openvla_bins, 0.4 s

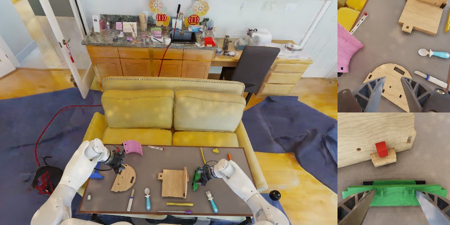R 205 458 1233, -48 46 75, 32 -70 64, 62. L -280 333 1095, 37 51 78, 33 71 -62, 25. Camera 1451, 3 -67 -74

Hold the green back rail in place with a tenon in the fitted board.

129 112 109 128 128 128 67 128 128 128 128 128 128 81
